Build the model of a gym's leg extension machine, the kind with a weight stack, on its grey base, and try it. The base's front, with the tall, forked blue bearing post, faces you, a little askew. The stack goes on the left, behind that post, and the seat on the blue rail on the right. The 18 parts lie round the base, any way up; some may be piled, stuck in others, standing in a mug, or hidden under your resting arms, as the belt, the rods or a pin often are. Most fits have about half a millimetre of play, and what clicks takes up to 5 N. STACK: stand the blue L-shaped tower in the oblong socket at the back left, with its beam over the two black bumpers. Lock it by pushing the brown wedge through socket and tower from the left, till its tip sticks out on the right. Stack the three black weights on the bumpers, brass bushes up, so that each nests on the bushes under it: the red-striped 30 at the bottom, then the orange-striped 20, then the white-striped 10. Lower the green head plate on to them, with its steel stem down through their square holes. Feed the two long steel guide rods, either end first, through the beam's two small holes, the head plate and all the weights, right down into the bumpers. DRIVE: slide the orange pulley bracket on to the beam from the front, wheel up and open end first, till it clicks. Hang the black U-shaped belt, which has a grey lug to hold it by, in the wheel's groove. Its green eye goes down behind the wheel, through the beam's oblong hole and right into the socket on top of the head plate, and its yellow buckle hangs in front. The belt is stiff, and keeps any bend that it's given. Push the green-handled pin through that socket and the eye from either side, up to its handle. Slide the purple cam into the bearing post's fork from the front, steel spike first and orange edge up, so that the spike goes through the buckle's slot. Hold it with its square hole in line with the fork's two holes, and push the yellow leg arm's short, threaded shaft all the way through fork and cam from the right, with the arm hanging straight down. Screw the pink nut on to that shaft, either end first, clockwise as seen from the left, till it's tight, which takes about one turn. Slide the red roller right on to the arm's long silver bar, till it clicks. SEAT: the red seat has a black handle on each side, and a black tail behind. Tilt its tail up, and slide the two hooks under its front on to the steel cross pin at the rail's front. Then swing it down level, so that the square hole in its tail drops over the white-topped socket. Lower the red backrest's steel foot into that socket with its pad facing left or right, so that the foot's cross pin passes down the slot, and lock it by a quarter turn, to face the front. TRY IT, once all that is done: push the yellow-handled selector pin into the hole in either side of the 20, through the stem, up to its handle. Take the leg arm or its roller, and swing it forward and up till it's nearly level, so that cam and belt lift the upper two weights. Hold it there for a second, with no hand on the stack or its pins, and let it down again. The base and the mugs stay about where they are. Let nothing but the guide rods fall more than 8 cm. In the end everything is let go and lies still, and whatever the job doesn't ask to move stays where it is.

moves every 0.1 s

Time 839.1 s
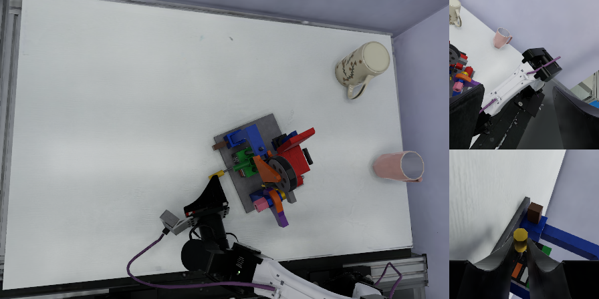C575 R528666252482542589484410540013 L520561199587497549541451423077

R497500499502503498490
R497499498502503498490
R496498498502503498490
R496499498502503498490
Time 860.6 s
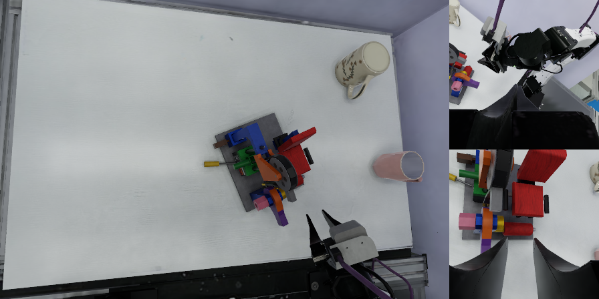C575 R571617234487551585587466534027 L520561199587497548541451423000

R539515485490511514500 L511507515502500502500
R533516486491510512500 L512507516502500503500
R532516485491510512500 L517511524503500504500
R529516485492510512500 L523514529504501505500
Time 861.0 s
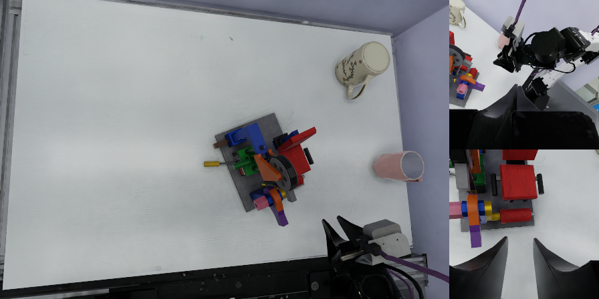C575 R581620231489555583594480527027 L523564204586498550544453423000

R531520485491510511500 L526518534504502506500
R531520483491510511500 L526521536505502506500
R530520483491511512500 L524520535506503506500
R528521482491511512500 L522520533507503505500
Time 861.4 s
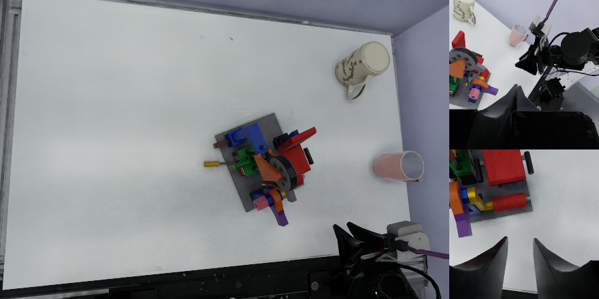C575 R590624227491559581598492517027 L530572216586504551547457423000

R520518486492508508500 L516510521507503503500
R518518485492508508500 L515511521507503502500
R517519485492508509500 L514515523507503503500
R521524483491510510500 L515521529507503504500
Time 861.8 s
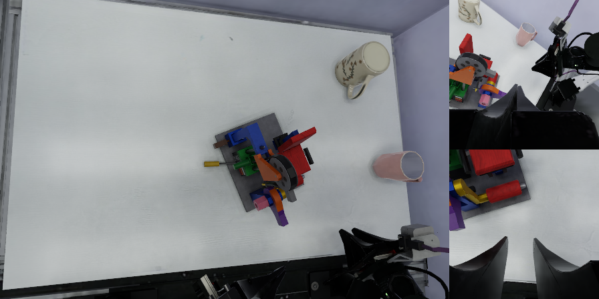C575 R596627223492562578600502508027 L534578224586506550548461421000

R517519486493508508500 L512515521506503503500
R513517487493508509500 L511517521506503503500
R510518488493509509500 L511521522506503503500
R511523487491510510500 L510524526508503504500
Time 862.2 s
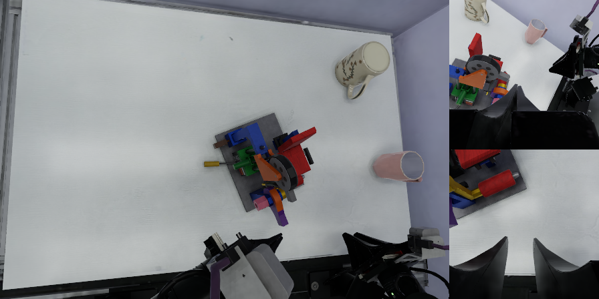C575 R600631221493564576599512499027 L537586232586509550549465420000

R509518488493508508500 L509518520506503503500
R506516490493508509500 L508521520506503503500
R503516491493508510500 L507522520507503503500
R503519491492510511500 L507528524507503504500
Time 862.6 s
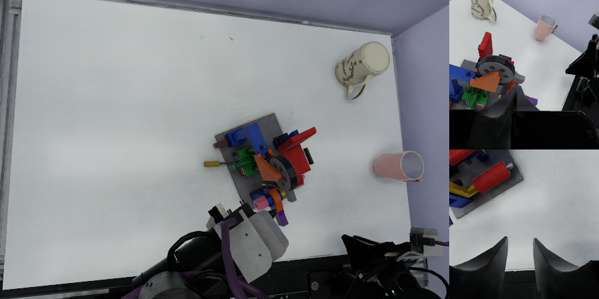C575 R602635219494568573597520489027 L539594240586510550550470419000

R502515492493508509500 L506523519505503503500
R498514494493508509500 L505525517505504503500
R496514496493508510500 L503525516507504503500
R495516497492510511500 L503531520507504504500
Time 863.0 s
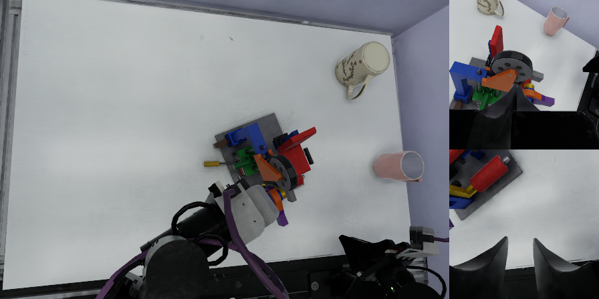C575 R602638217495571570594527479027 L539604246586512549550474418000

R496513498494508509500 L503526515505503503500
R491511500494508510500 L502527514506504503500
R488511503494508511500 L500526513507504503500
R485513506493510513500 L499533516507504504500
